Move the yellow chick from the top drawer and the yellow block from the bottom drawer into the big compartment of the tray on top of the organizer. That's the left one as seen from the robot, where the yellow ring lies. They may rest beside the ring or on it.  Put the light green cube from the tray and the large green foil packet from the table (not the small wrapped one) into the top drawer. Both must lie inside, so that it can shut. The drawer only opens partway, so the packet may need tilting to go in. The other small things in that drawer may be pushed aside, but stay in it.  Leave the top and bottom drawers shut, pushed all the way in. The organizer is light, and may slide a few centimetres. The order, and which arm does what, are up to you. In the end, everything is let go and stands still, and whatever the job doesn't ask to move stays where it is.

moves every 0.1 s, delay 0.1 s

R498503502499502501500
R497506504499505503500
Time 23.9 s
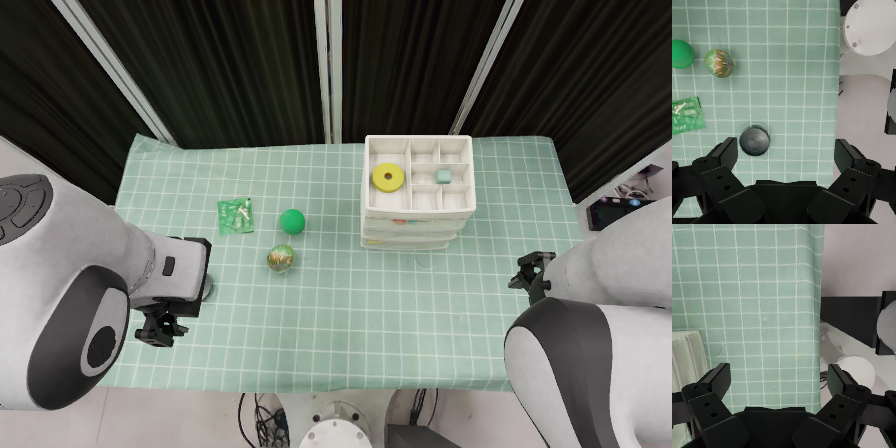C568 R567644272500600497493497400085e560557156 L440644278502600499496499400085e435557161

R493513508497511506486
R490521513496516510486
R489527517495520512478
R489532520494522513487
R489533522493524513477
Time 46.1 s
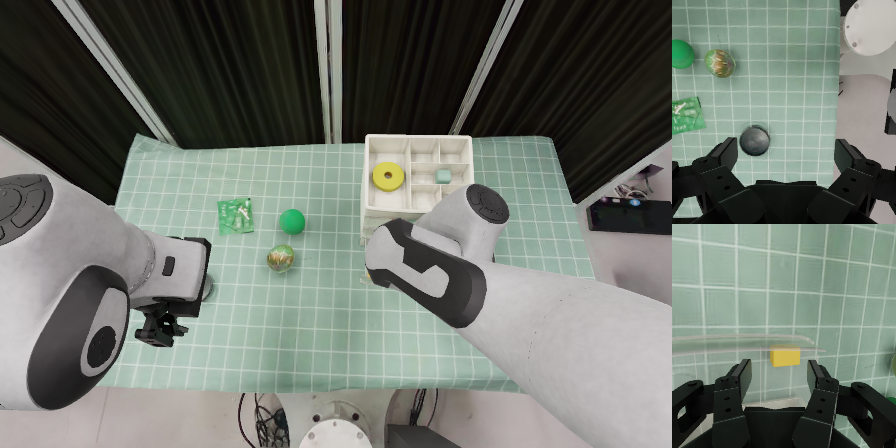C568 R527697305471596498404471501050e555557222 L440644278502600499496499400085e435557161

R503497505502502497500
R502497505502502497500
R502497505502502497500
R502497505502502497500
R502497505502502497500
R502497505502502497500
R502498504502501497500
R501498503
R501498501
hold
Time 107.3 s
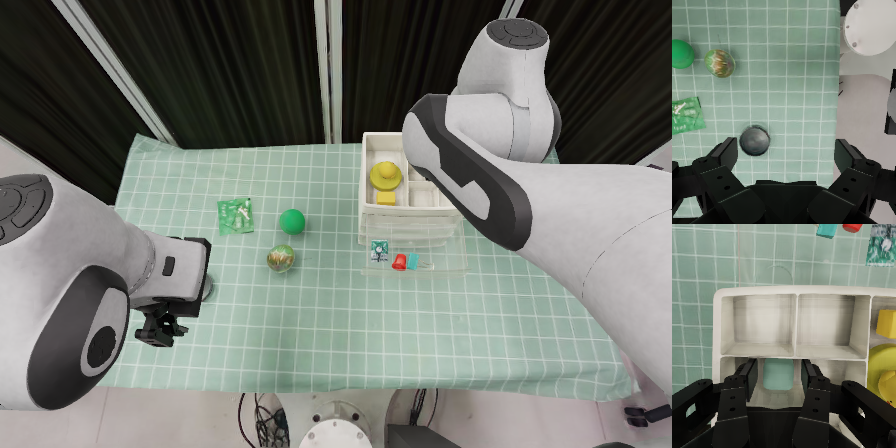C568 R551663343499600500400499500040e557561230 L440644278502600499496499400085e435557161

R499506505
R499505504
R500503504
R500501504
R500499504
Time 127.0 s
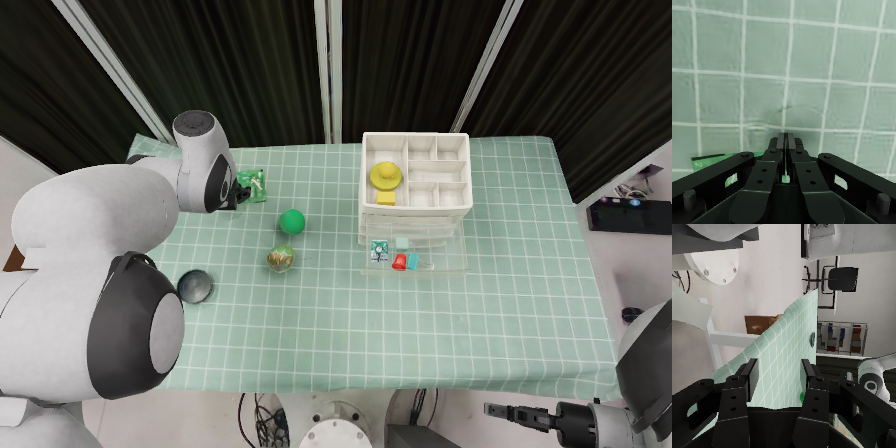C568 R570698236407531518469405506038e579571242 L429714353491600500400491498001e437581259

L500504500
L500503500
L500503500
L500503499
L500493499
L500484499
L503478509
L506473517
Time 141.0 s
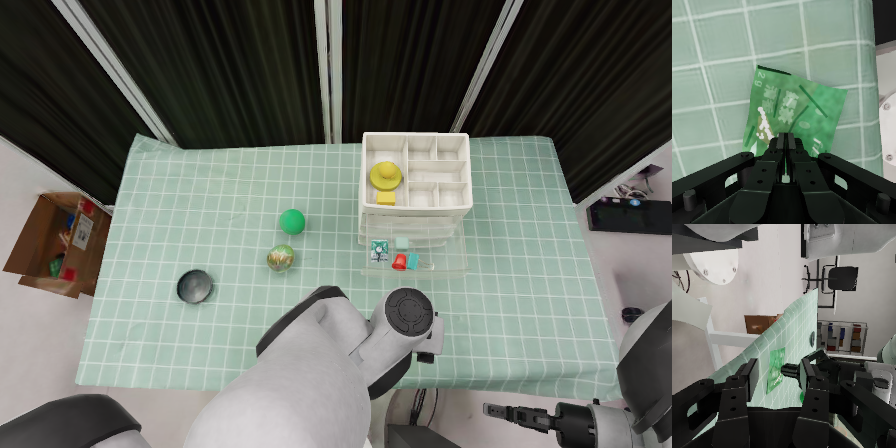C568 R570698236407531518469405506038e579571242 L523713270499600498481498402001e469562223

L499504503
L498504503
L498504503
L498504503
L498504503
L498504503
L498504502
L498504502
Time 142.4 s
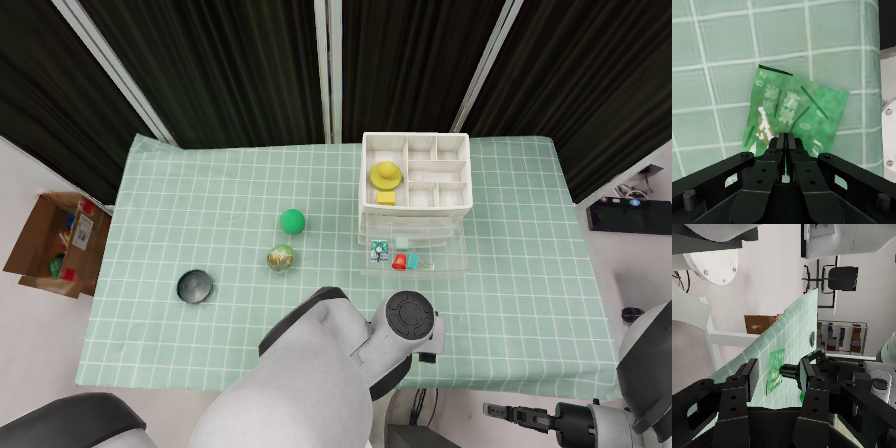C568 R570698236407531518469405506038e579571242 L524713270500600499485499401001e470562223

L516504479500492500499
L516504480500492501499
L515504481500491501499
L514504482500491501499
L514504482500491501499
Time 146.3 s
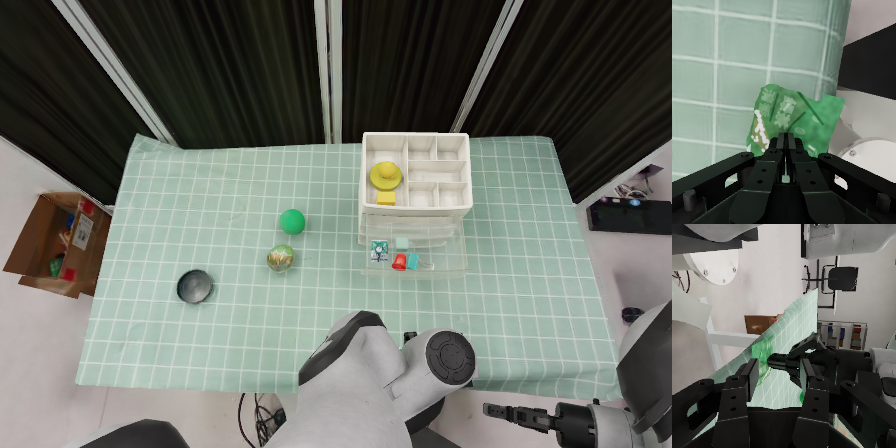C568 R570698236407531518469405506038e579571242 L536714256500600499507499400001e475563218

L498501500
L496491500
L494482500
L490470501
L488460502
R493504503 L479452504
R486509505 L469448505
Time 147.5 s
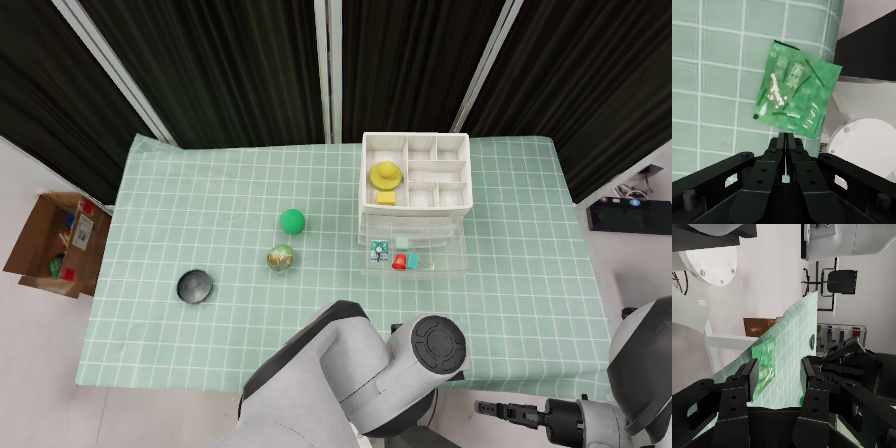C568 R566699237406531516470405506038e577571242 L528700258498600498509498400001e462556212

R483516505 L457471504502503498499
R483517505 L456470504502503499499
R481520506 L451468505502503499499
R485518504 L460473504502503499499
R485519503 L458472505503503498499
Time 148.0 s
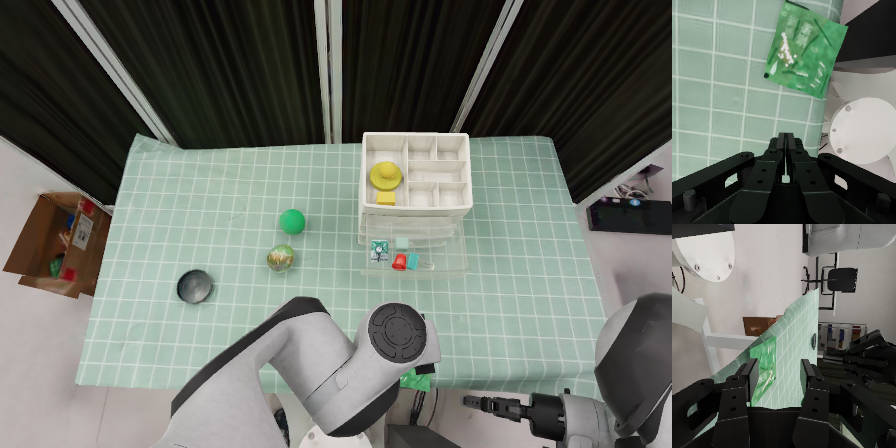C568 R560702239406531517470405506038e576572244 L515693260498600497510497401001e450552207

R487520503 L455472505503503499499
R486521504 L450470505503504499499
R489519502 L459475504503504499499
R490519502 L458474504504503498514
R490521503 L456473504504503499513
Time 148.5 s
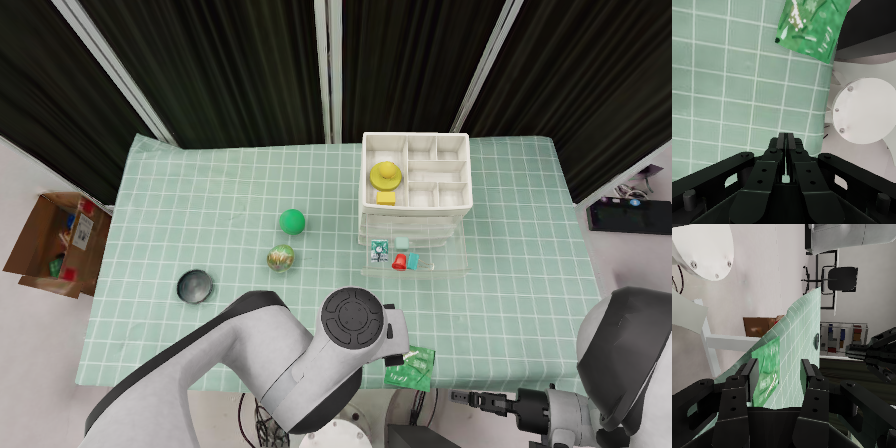C568 R555705241406531517470405508038e574574247 L501685263499600496510496401002e437550199

R490522504 L450472504503503499512
R492520503 L459476503503503499500
R494519502 L458476503504503499520
R496518503 L456475503504503499520
R496518504 L451474504504504499520
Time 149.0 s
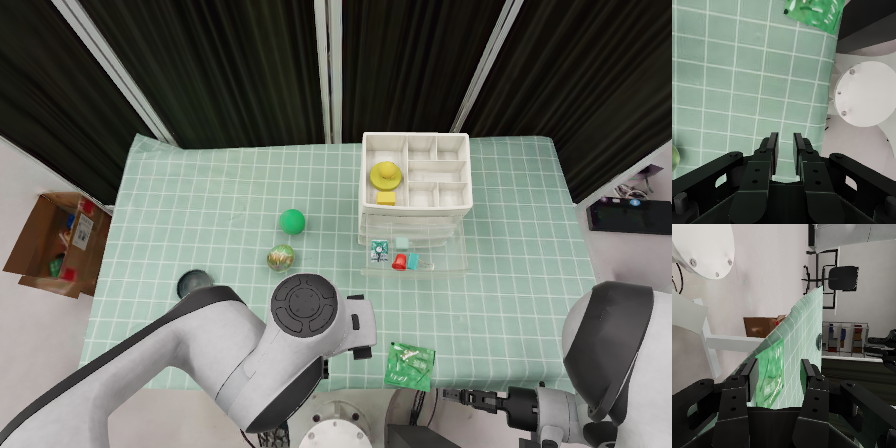C568 R553708242406531517470405508038e573577249 L490679265499600496510496401015e428550192

R497517503 L460478503504503499514
R498515502 L458478503504503499524
R499514501 L457477502504503499519
R499513501 L451476503504503500517
R499512501 L461480502504503499508
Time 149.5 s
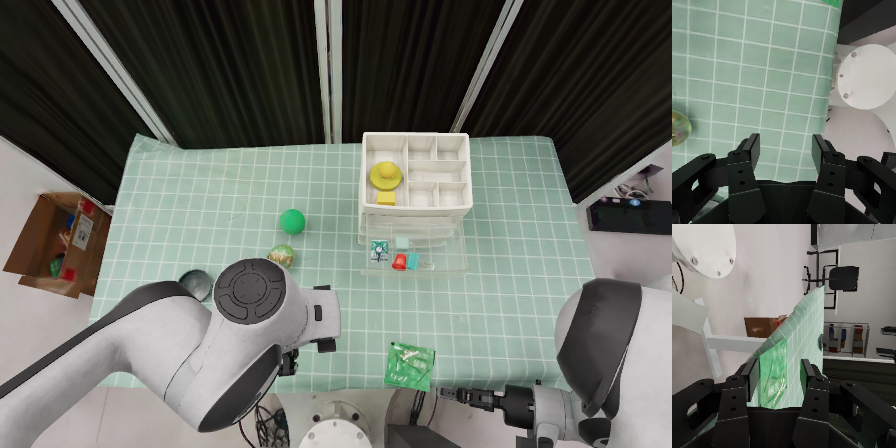C568 R552710243406531517470405508038e573578251 L476672267499600496510496401051e419553182

R499511501 L459480502504503499519
R499511501 L458479502504503500519
R499511501 L455479503504503500519
R499511501 L464483502505503500511
R499511501 L467484502505502500513
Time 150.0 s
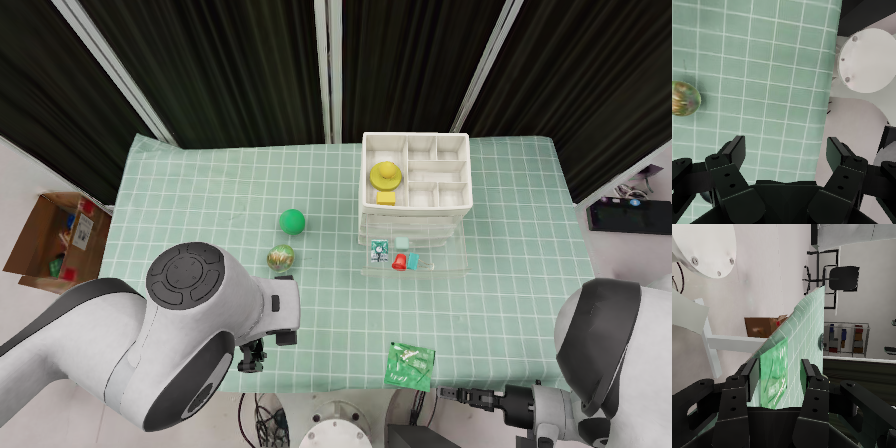C568 R552710243406531517470405508038e573579251 L464665269500600495509495401073e414556173

R499510500 L471485501504503501512
R500508499 L472487501504503501509
R500505500 L473487502504503501500
L477489502504502501500
R501498502 L479489502504502501500
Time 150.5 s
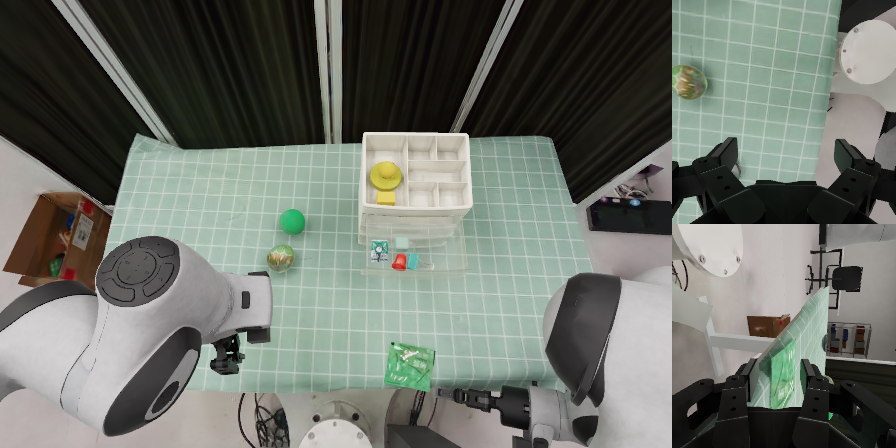C568 R551713242407532517469405507038e572581253 L456661269501600496509496400085e411559167

R501497503 L481490502504502501500
R500496503 L481490503503502502500
R500496502 L481490503503502502500
R500496502 L481490503503502502500e491509487
R500496502 L482491503504503502500e491509487
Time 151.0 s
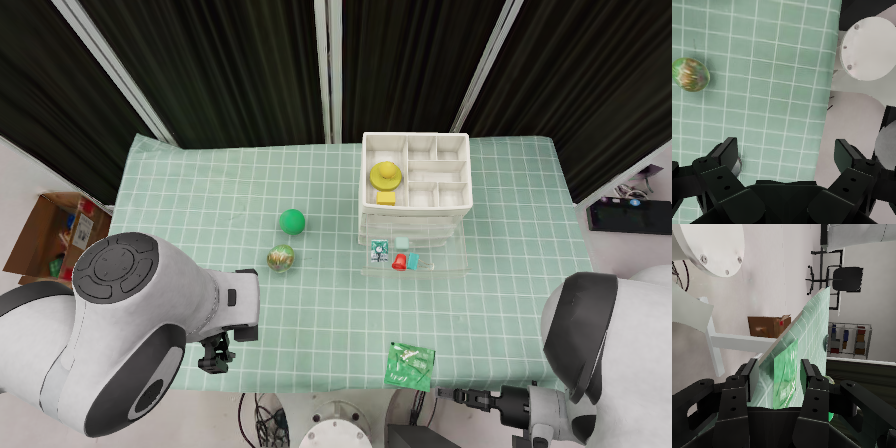C568 R552714243407532517468405506038e572582254 L453660270501600496509496401085e411560165

R500496502 L484492502504503501500
R500496502 L488493501504503501500
R500496502 L490494500503502501500
R500496502 L491494500503502502500
R500496502 L492495500503502502500
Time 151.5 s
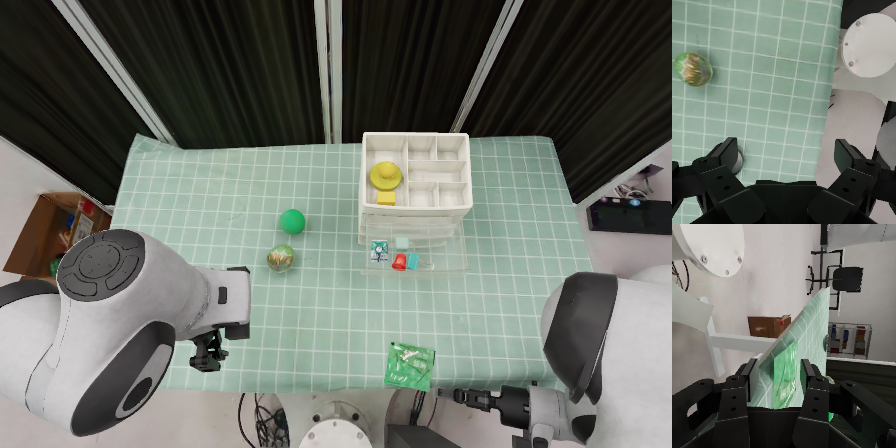C568 R552714243407532517468405506038e572582254 L451659270501600497509497400085e410561165

R500496502 L492495501503502502500
R500496502 L492495501503502501500
R501497502 L492495501503502501500
R501497501 L492495501503502501500
R501497501 L492495501503503502500
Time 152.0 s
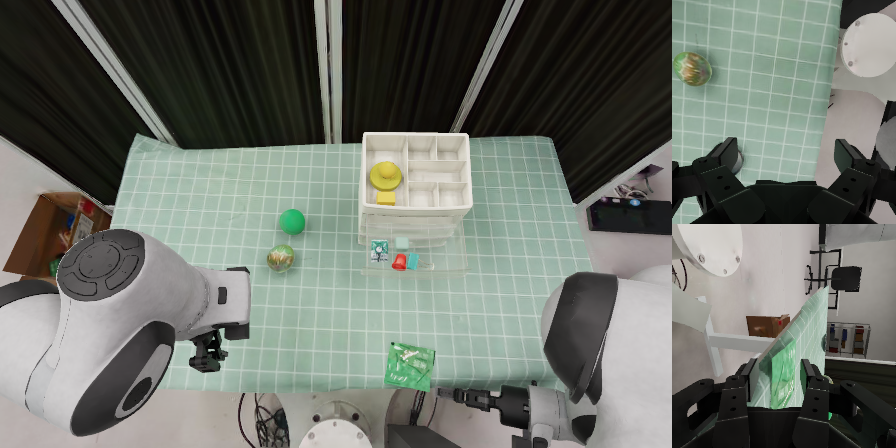C568 R551713243407532517469405506038e572582254 L451659270501600496509496401085e410561165

R501498501 L492495501503503502500
R501498501 L493495501503502501500
R501498501 L494496500503502501500
R501498501 L494496500503502501500
R501498501 L494497500502502501500
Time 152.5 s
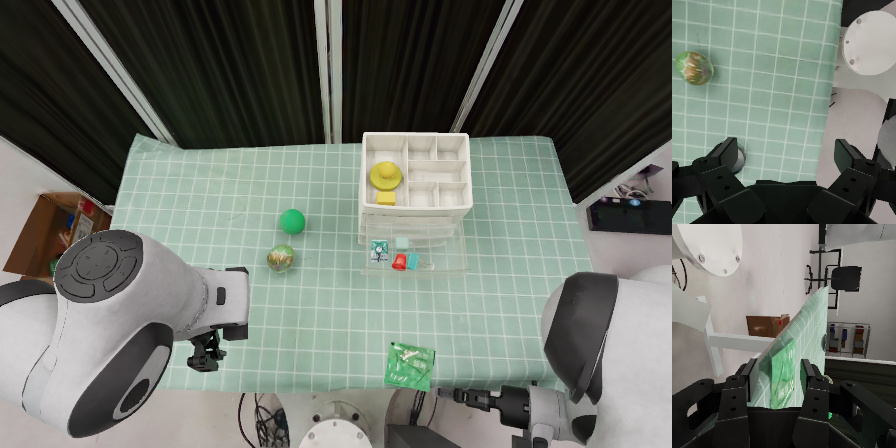C568 R551713243407532517469405506038e573582254 L450658270501600497509497400085e409561164

R501498501 L494497500
R501498501 L494497500
R500498501 L494497500
R500498501 L495497500
L495497500
L495497500
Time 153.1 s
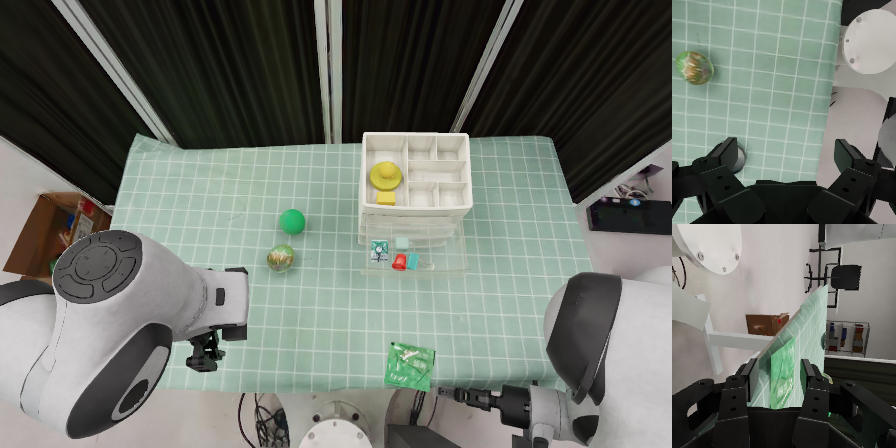C568 R552713243407531518469405506038e573582254 L450658270500600497508497400085e409561164

L496498500
L496498500
L496499500
L496499500
L496499500
R493502500 L496499500
R488504502 L496499500
R487504502 L497499500
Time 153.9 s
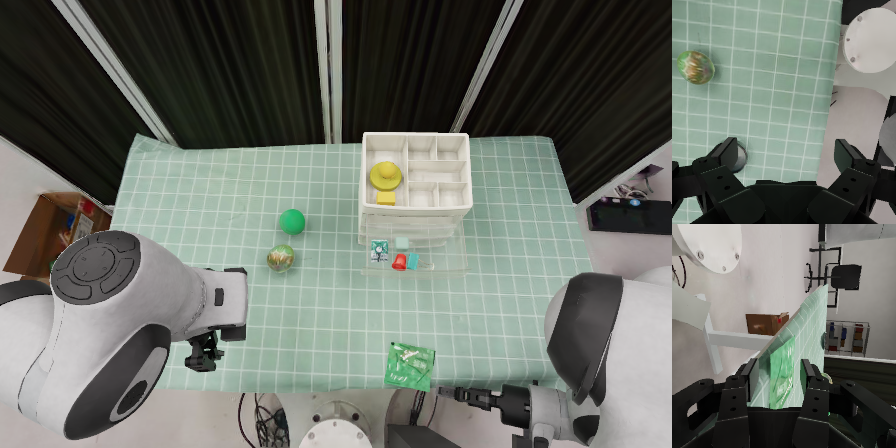C568 R552713243407531518469405506038e573582253 L449658271500600498507498400085e409561163

R484506504 L498499499
R484507504 L498500499
R485507504 L499501499
R486508502 L499501499
R486509502 L499501499
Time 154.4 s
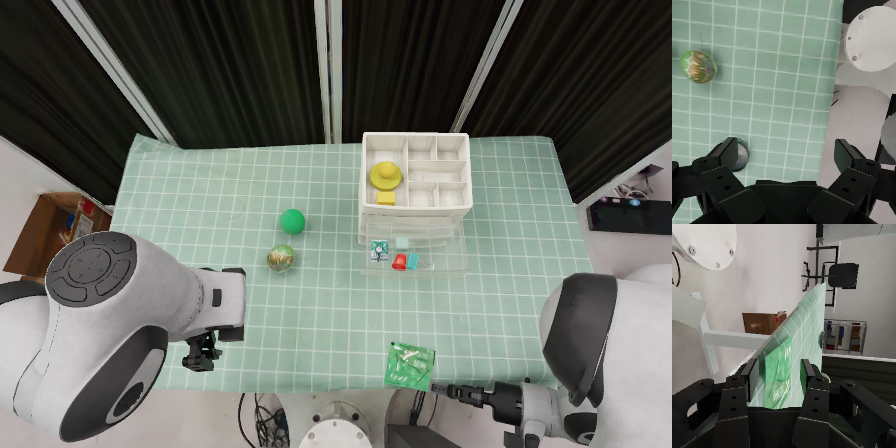C568 R548713245406530519471405506038e572582254 L449657271500600499507499400085e408562163

R486509501 L499501499
R486510501 L499501499
R489510500 L499501499
R492509498 L499502499
R495509497 L499502499
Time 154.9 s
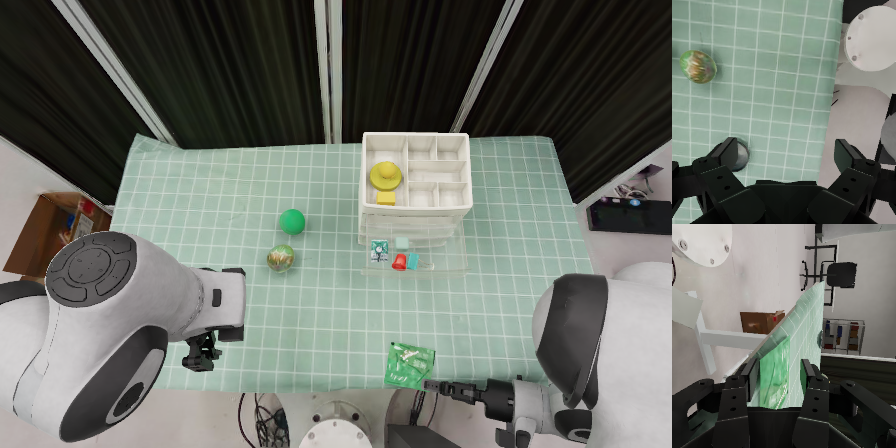C568 R544714246406529519472404505038e570582254 L449657271500600499507499400085e408562163

R496509497 L499502499
R496509497 L500502498
R496509497 L500502498
R496509497 L500501498
R496509497 L500501499
R497508497
R498506497
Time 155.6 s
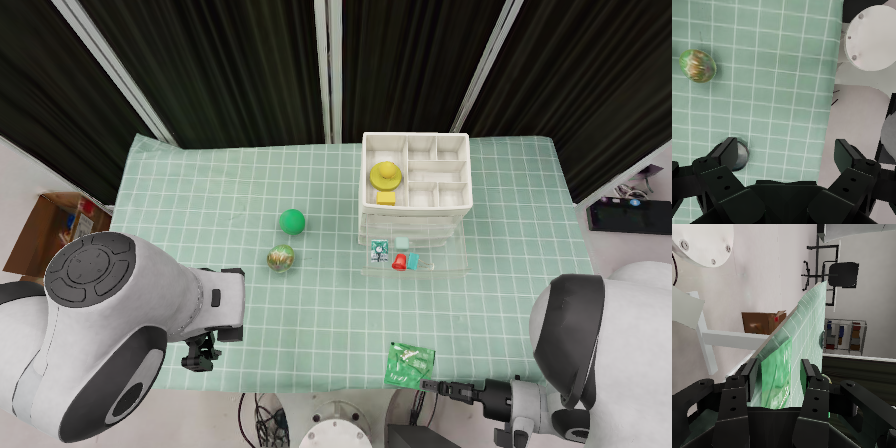C568 R544715246407530519470405506038e570582254 L448657271500600499507499400085e409562163

R499504498
R500504499
R501503499
R501503499
R501503499500500500462
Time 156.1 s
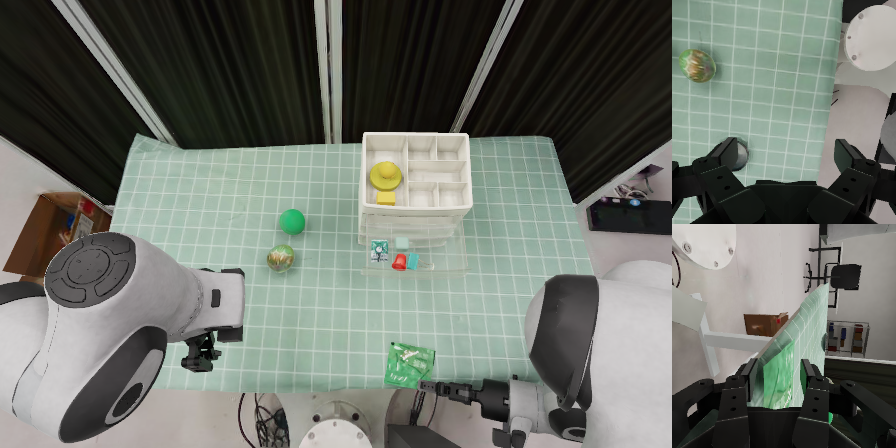C568 R543715246407531518470405506038e569582254 L448657271500600499507499400085e409562163

R501503499500500500462
R501503499500500500465
R501503499500500500474
R501503499500500500483
R501503499500500500489
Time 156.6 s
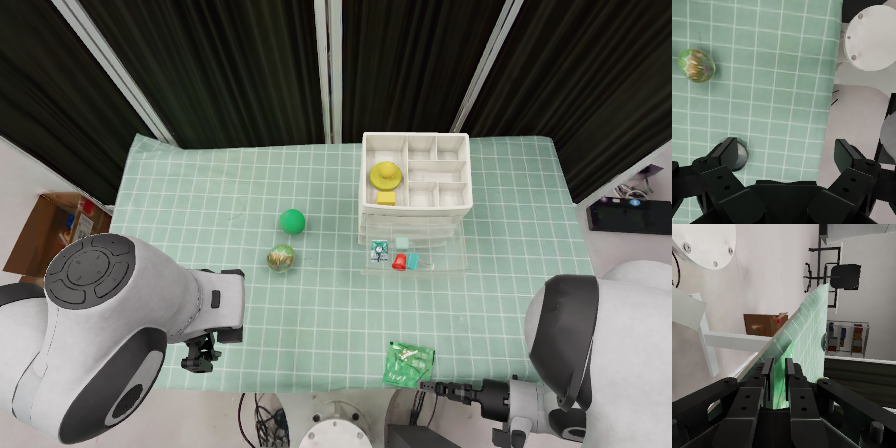C568 R543715246407531518470405506010e569582254 L448657270500600499507499400085e408562162

R501503499500500500490
R501503499500500500491
R501504499500500500491
R502504499
R502504499
R502504499
R502504499
R502504499
R502504499
R502504499
R502504499
R502504499
R502504499
R502504499
R502504499
R501494498
R501484498
R501472498
R501462498
R502453504499499499492
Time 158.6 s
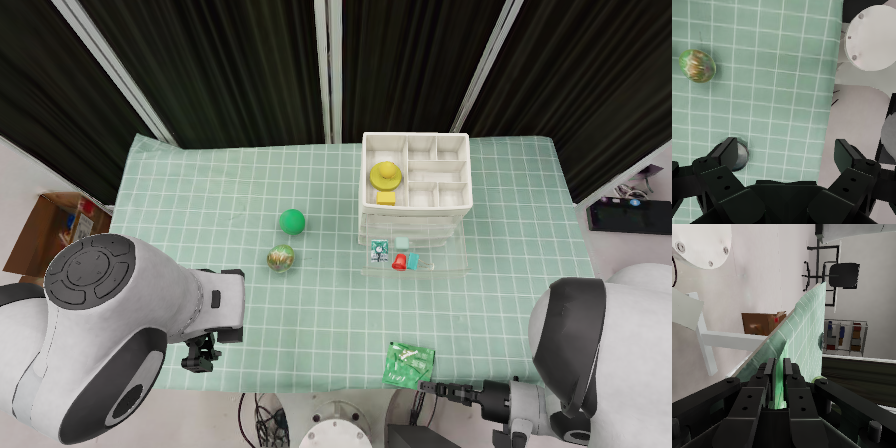C568 R543713246407530519470405506008e569580253 L448657270500600499507499400085e409562162

R503447511499498498493
R502438524499497497494
R502430534499497497494
R501425541499497496494
R500421543499497497494
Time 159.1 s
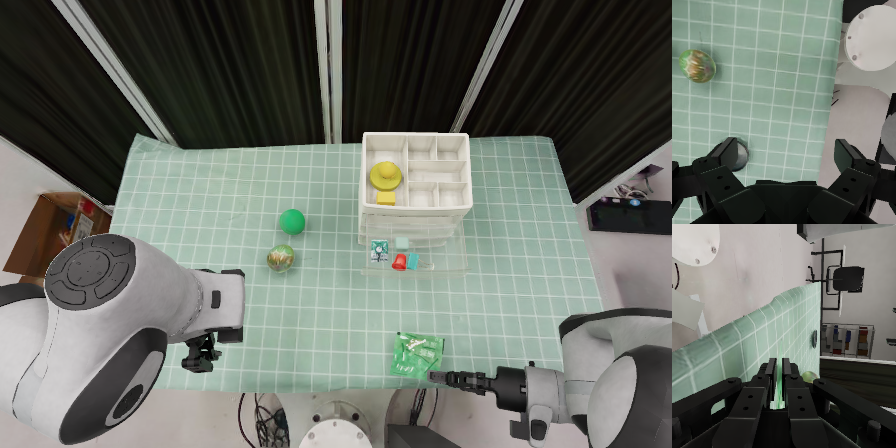C568 R545697252407535515466406508006e568562231 L448657270500600499507499400085e409562162

R500421542499497497494
R502422541499498497494
R505425541499497496494
R507427541499497495494
R507430541498496494494
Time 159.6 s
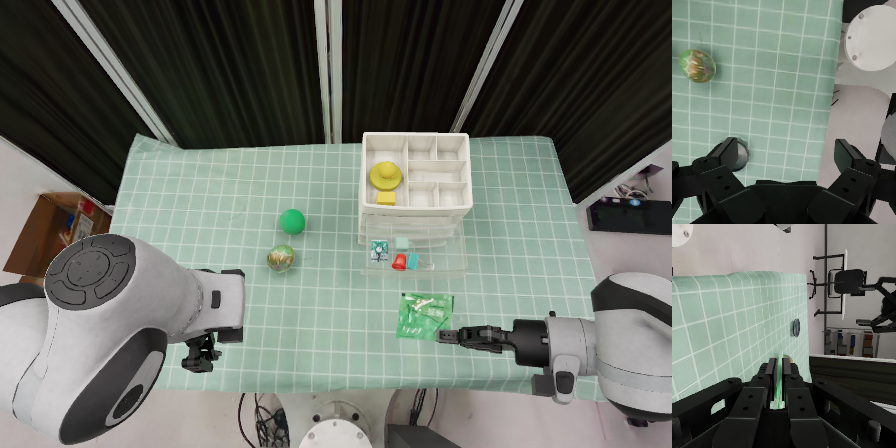C568 R545674267408538511463407509006e574551198 L448657270500600499507499400085e409562162

R508433540498496493494
R510437541497495493494
R510439542496495493494e494499500
R511457542495494493494
R511474542495493493494
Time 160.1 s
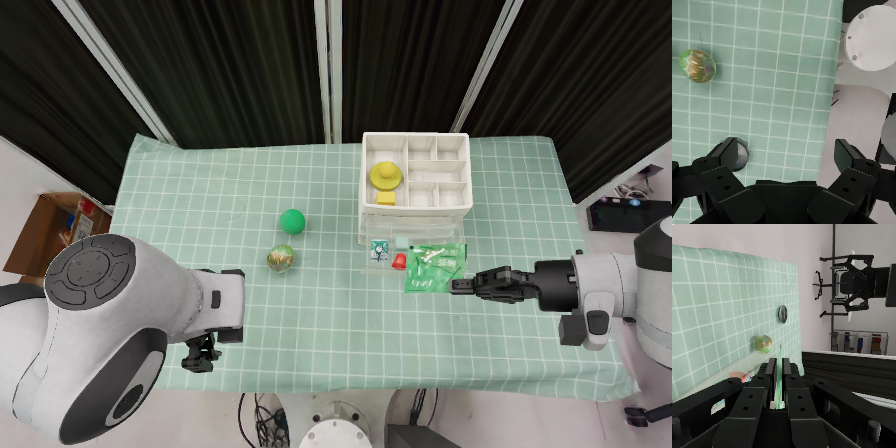C568 R547648286410543509457410509006e576551187 L448657270500600499507499400085e409562162

R512492531495494494494
R508509526494495495494
R504517522495496496494
R501516518496496497494
R499514515497497499494
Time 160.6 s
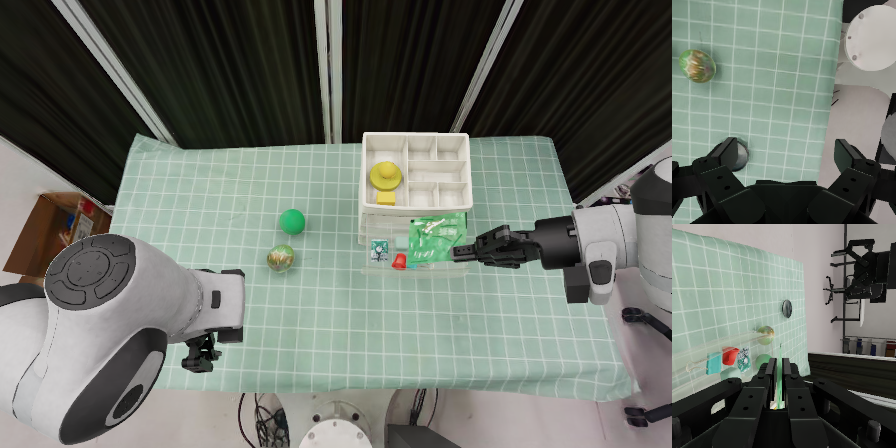C568 R547645297413549504451413510006e572551197 L448657270500600499507499400085e409562162

R499512513
R499510510
R500508508
R501506507
R502503505
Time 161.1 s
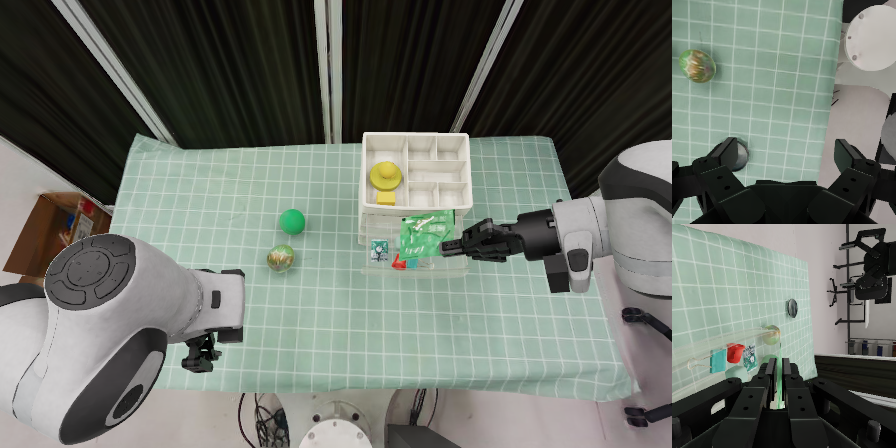C568 R545650301414550502450414512006e569552205 L448657270500600499507499400085e409562162

R502503506
R502504506
R502504506
R503503505
R504501504
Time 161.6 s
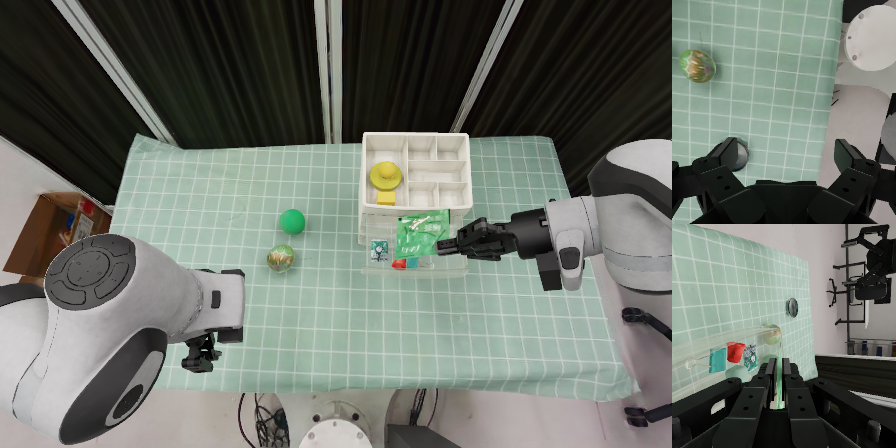C568 R543652302413550501451414512006e568552207 L448657270500600499507499400085e409562162

R505500504
R505498503
R505498502
R504498501
R504498501
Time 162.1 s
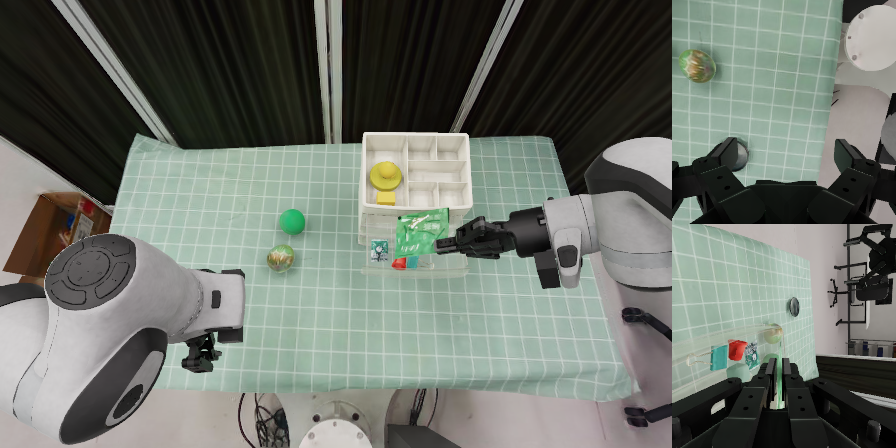C568 R543653303414550501450414511006e568552208 L448657270500600499507499400085e409562162

R504498501
R504499500
R504499500
R504499500
R504498500
R504498500
R504503500
R504509500
R504514500
R504518500
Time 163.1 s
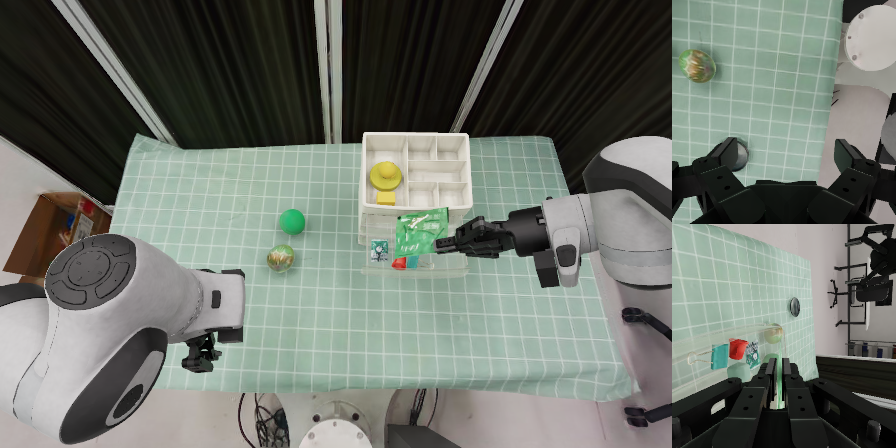C568 R543654303414550501450414511006e567553210 L448657270500600499507499400085e409562162

R505519500500499501494
R505518500
R505513500
R505510501499499501494
R505508501
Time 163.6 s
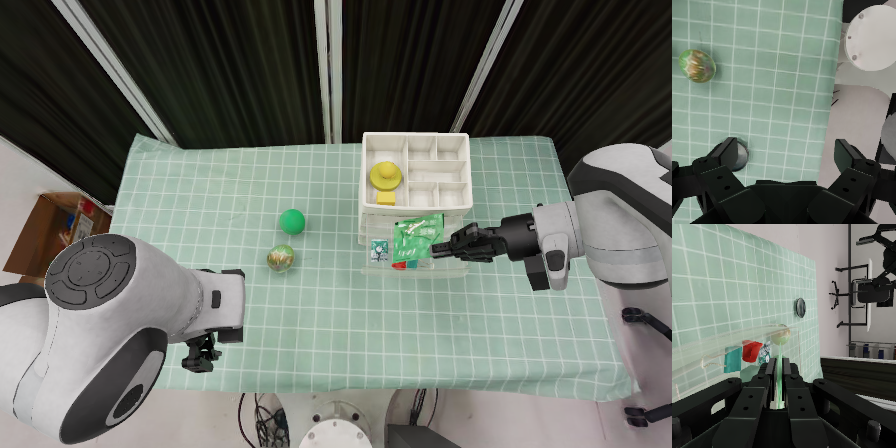C568 R543660303414550500450414511006e566554215 L448657270500600499507499400085e409562162

R506507502
R506506501
R506507501
R505507501
R505506501
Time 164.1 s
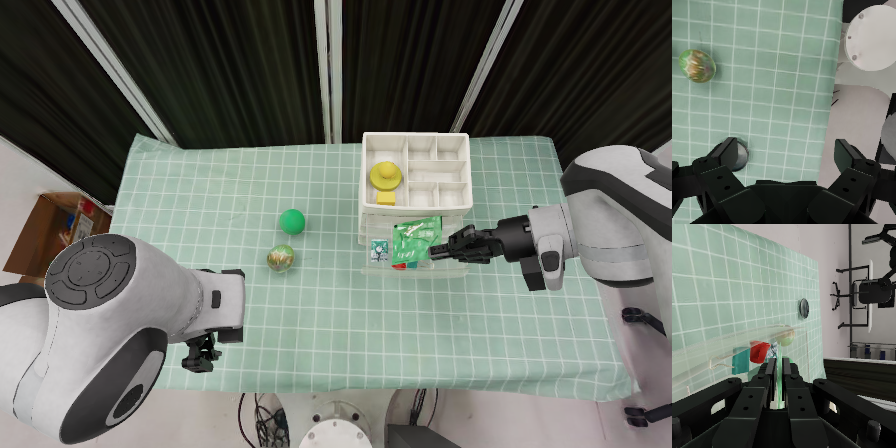C568 R543664303414551499450414511006e565555218 L448657270500600499507499400085e409562162

R505503501
R505501500
R505499500
R505498500
R505497500
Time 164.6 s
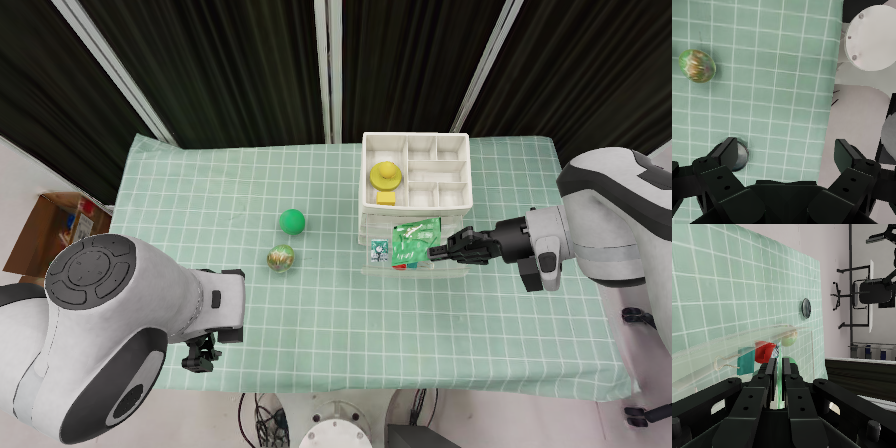C568 R543666304414551499450414511006e564555220 L448657270500600499507499400085e409562162

R505497500
R505498500
R504499500
R504499500
R504499500
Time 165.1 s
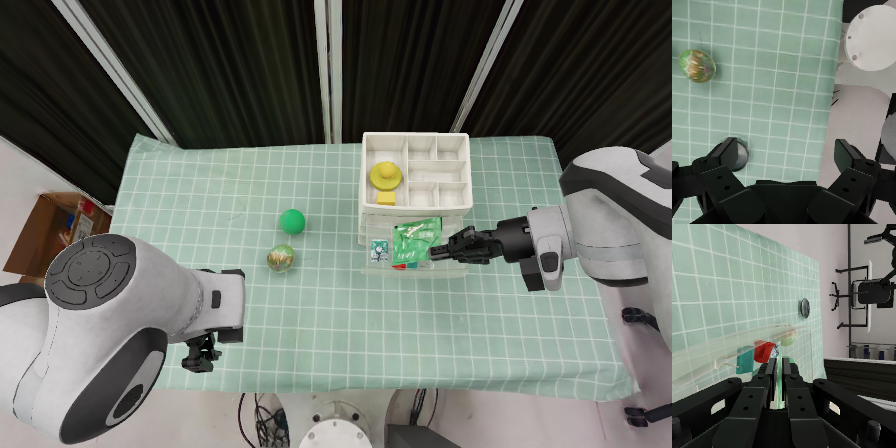C568 R544665304413550499450414511006e564555220 L448657270500600499507499400085e409562162

R503499500
R502499500
R502499500
R502500500
hold
hold
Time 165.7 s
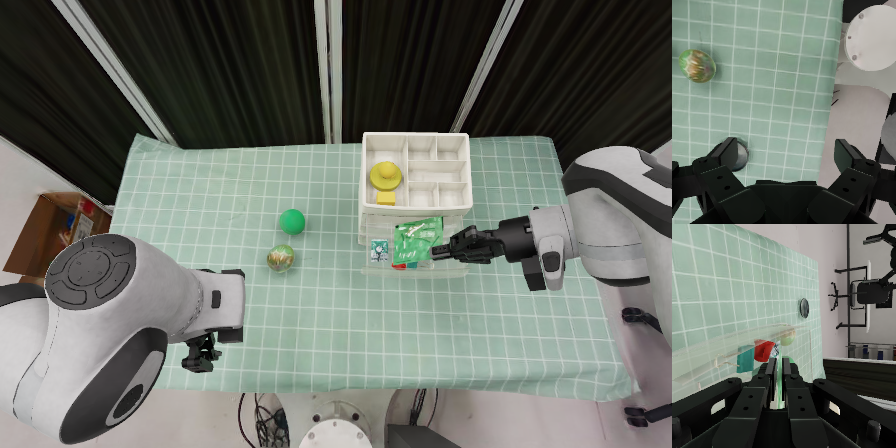C568 R544665304413550499451414511006e564556220 L448657270500600499507499400085e409562162

hold
hold
R500500500500499500514
R500499500500499500512
R501500500500499500512
R501500499
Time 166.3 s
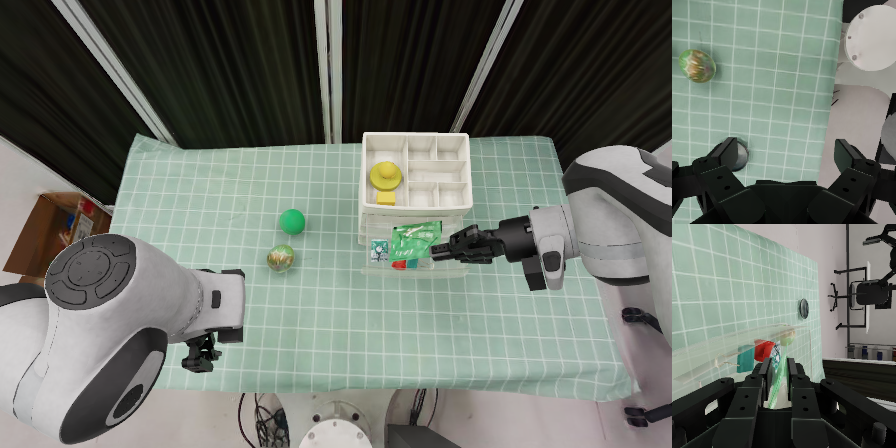C568 R544665304413549499451414511017e564556220 L448657270500600499507499400085e409562162

hold
hold
hold
hold
hold
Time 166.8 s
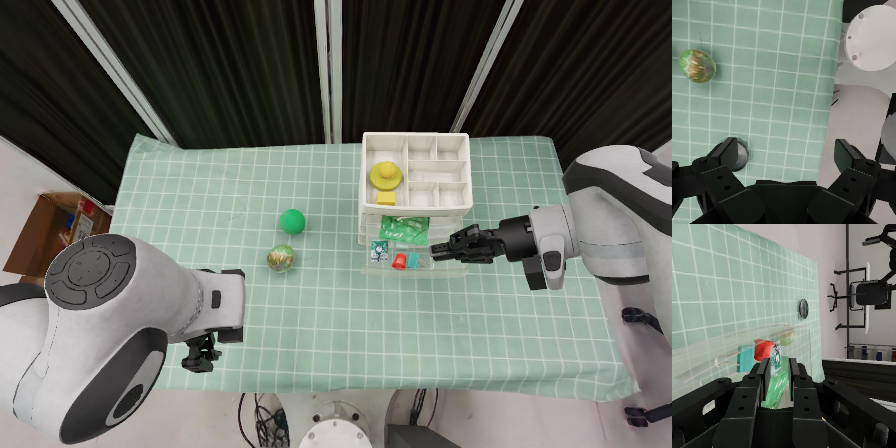C568 R545665304413549499451413510018e564556221 L448657270500600499507499400085e409562162

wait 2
R506500499
R512499499
R517498498
R520498498
R521497498
R520497498
R522492497
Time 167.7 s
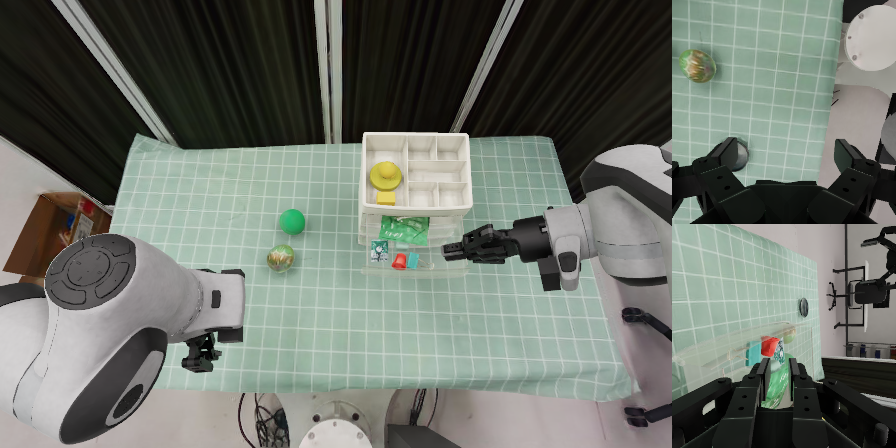C568 R551664304413549500452413511018e566556221 L448657271500600499507499400085e409562162

R524487496
R523485490501500498496
R520483485502502498500
R506489472506504498483
R491493461509507499486
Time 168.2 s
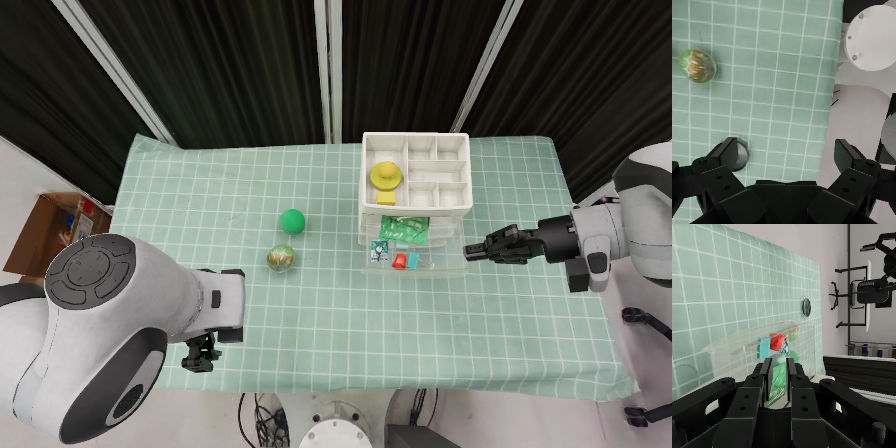C568 R559661302413550500450414510012e568555218 L448657271500600499507499400085e409562162

R481499453511509498489
R472504449513511498500
R467507448515512497500
R469505456513510498500
R468509470510508499499
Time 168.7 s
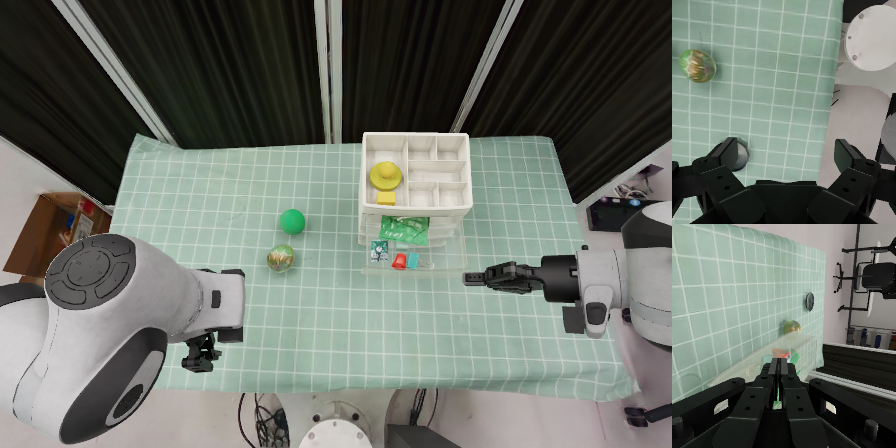C568 R556663289415551514449414505002e573551199 L448657271500600499507499400085e409562162

R470511485507506500499
R473515495504505499499
R476519501502503498499
R479519504501502498499
R483519505501502497499
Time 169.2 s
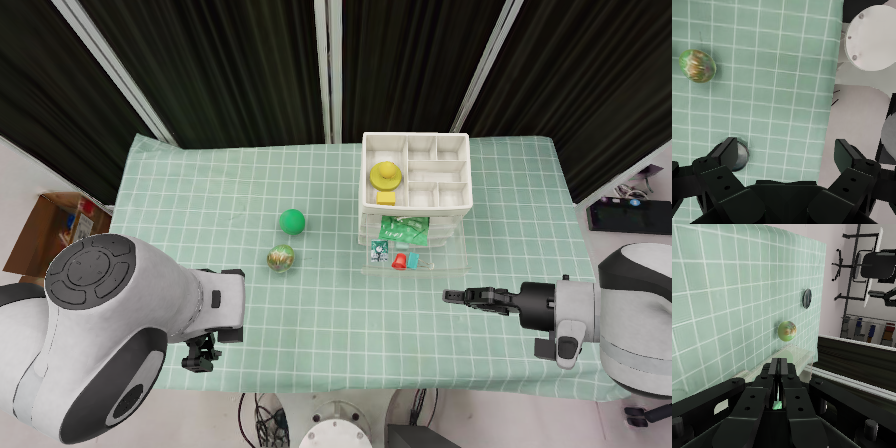C568 R547666284415548522451413501002e575551189 L448657271500600499507499400085e409562162

R487518505500502497499
R489517504500502497499
R491515503500502497499
R491514504500502497499
R491514504500501497499
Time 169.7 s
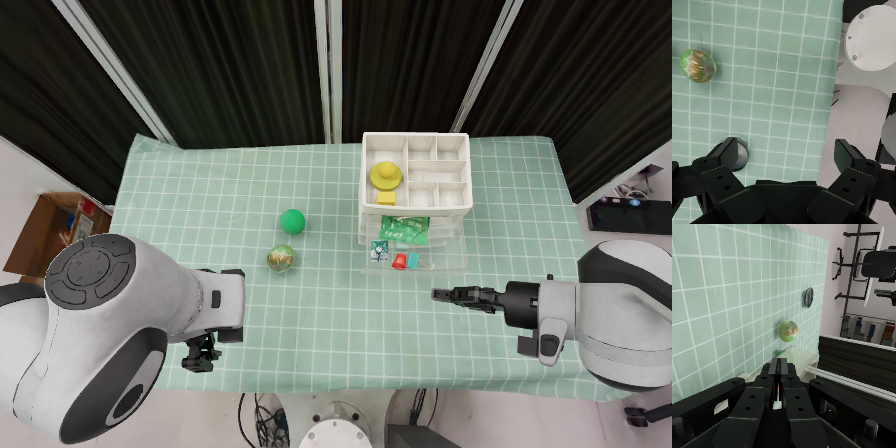C568 R544669285415548522451413501002e573551194 L448657271500600499507499400085e409562162

R490513504
R492512504
R494510504499502497499
R496508504499502497499
R497506504500502497499
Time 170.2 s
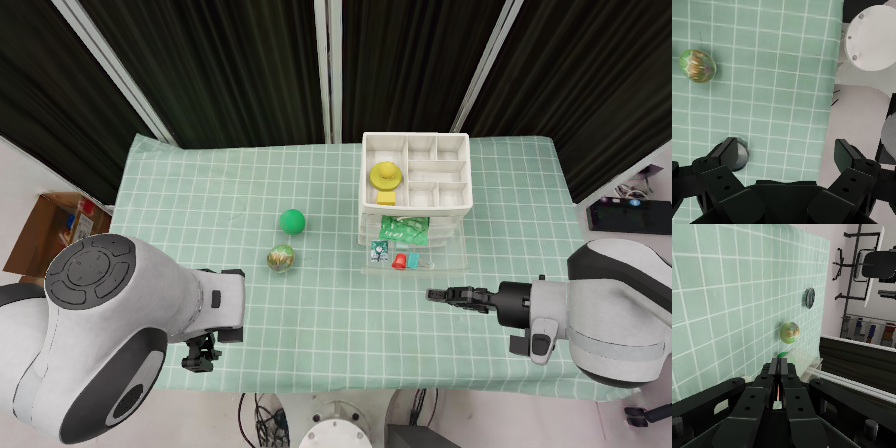C568 R542672286415548522451413501002e572551197 L448657271500600499507499400085e409562162

R497506503500502497499
R497506503
R497506503
R497506503
R497505512502503497499
R496505520503504496499
R497504528505504496499
R498503533506504496499
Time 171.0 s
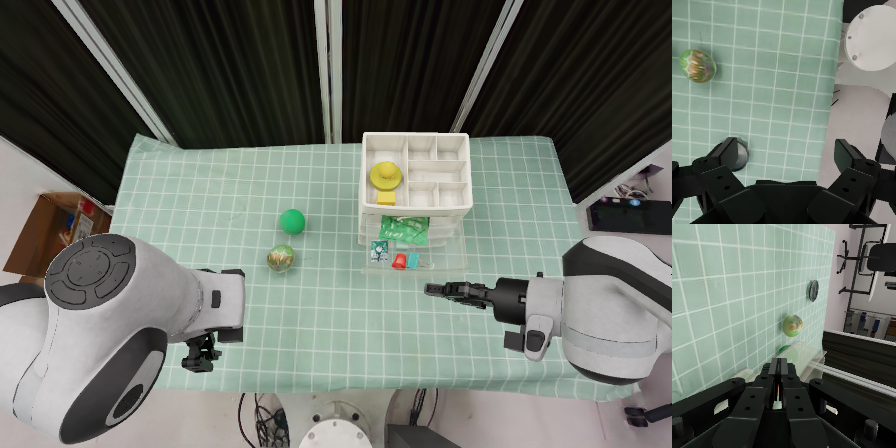C568 R542672289417550526449414500002e572551198 L448657271500600499507499400085e409562162

R500503536506505496499
R501504537506505495499
R501504538506505495499
R501504538506505495499
R501503538506506496499
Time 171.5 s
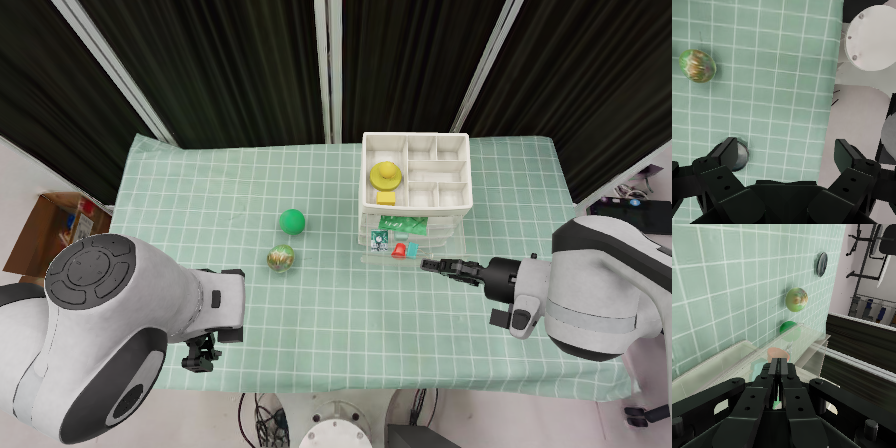C568 R541672302421550535445416496002e568551204 L448657271500600499507499400085e409562162

R501503538506506496499
R501503528504504497499
R501503523503503497499
R502502521502502497499
R502502520502502498499
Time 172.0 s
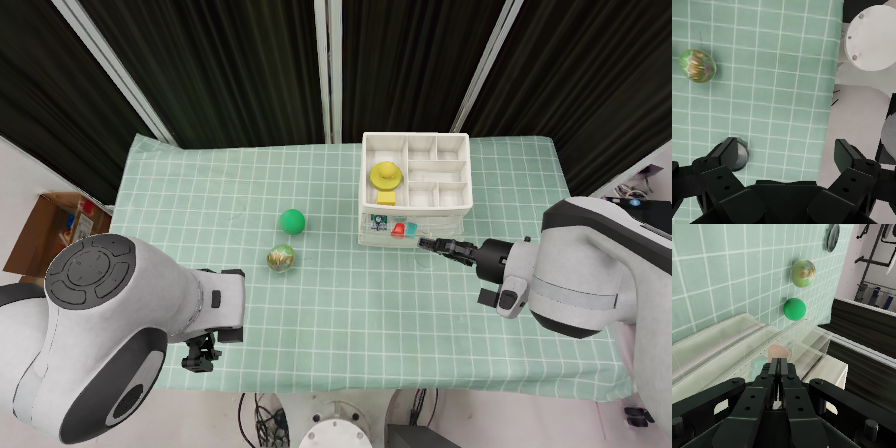C568 R541672312424550542443418494002e565552210 L448657271500600499507499400085e409562162

R502502520
R502502516
R502501514
R502501513
R501500513
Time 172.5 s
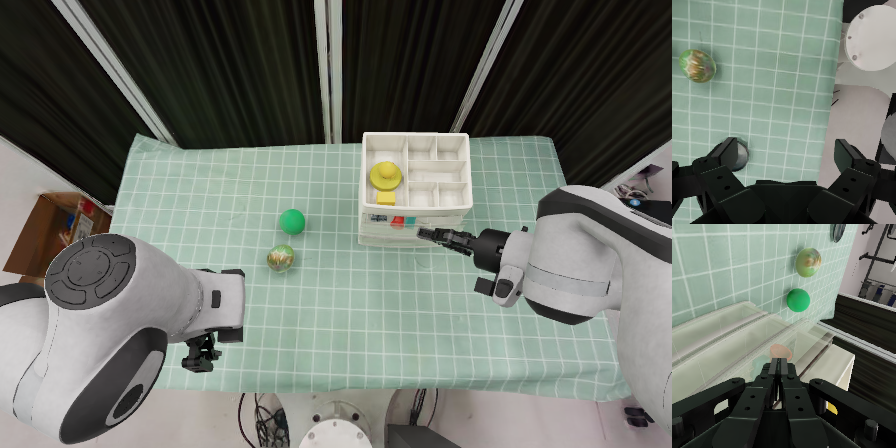C568 R541673317426550544441419493002e563554214 L448657271500600499507499400085e409562162

R501500511
R500500511
R500499511
R500499510
R500499508
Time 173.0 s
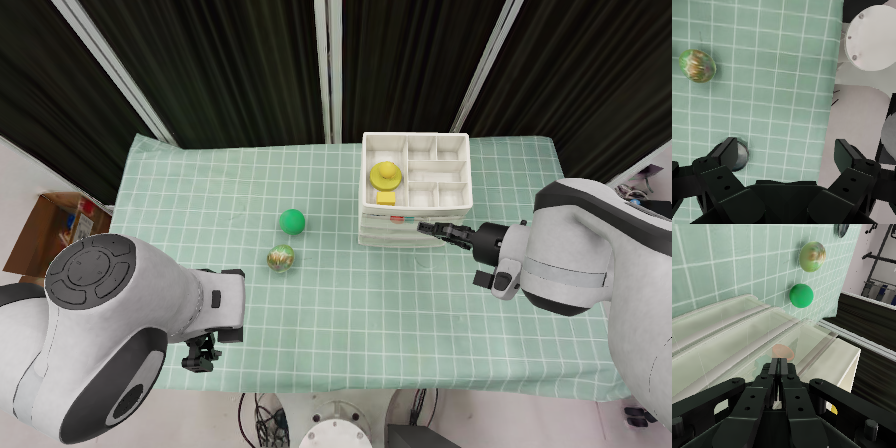C568 R542673321426551544440420493002e562554216 L448657271500600499507499400085e409562162

R499498506
R499498504
R499498503
R499498503
R499498503
R499497503
R499497503
R499497505
R500497507
R500497507
R500497506
